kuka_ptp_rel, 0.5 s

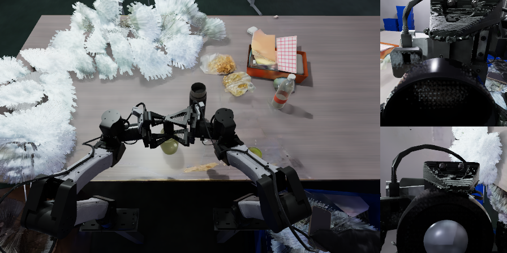R joints 23 73 35 40 -60 92, 248 15 264, 13 99 1, -2 1 -100, 94. L joints -15 71 32 37 65 1, 251 19 253, 15 -99 -1, -99 -15 2, 68. Camera -171 -45 912, 54 -1 -84, -1 -100 1

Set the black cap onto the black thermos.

R: PTP_REL {A1 0.04, A2 0.32, A3 -0.04, A4 0.42, A5 -0.06, A6 0.34}
L: PTP_REL {A1 0.00, A2 0.00, A3 0.00, A4 0.00, A5 -0.10, A6 0.00}
L: GRIP(27.2)
